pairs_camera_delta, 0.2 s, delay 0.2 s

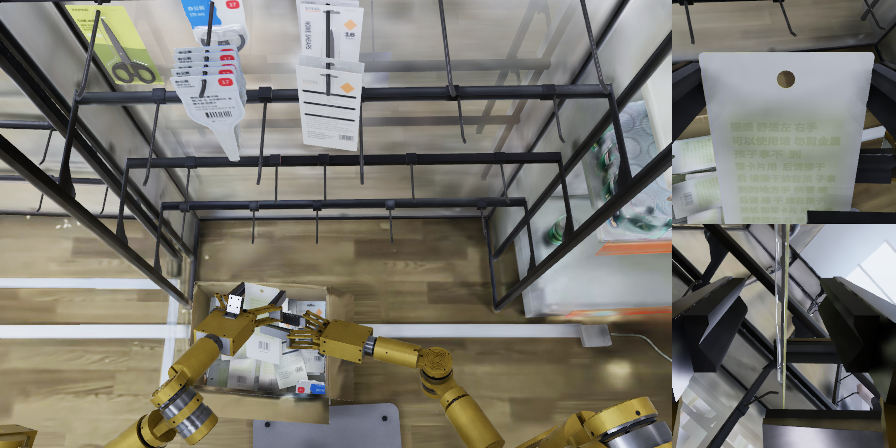R -144 220 1317, -94 -17 29, -33 35 -88, 43. L -159 147 1306, 32 -35 88, 95 15 -28, 82. Camera 1909, -1 -35 -94

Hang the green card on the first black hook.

R: grip=+2 | L: position x=-38 y=-46 z=-32 rotation rx=+8.6 ry=-0.4 rz=-0.3 grip=-14
